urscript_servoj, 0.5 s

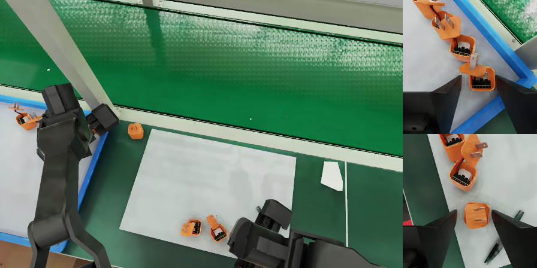R joints 63 116 81 -33 4 11, 220 95 31, 24 30 -92, 78 -62 0, 53. L joints 13 132 105 -35 -10 -18, 532 461 35, 41 28 -87, 55 -83 0, 51. Camera 218 196 681, 39 -6 -92, -15 -99 0
servoj([1.1015, 2.0301, 1.4129, -0.5703, 0.0767, 0.1860]) # right
rq_move(97) # right
servoj([0.2228, 2.2999, 1.8288, -0.6095, -0.1797, -0.3183]) # left
rq_move(104) # left

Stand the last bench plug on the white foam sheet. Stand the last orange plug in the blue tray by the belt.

servoj([1.1213, 1.8351, 1.4660, -0.8177, 0.0852, 0.2069]) # right
rq_move(98) # right
servoj([0.1855, 2.0773, 1.7694, -0.7736, -0.1973, -0.3505]) # left
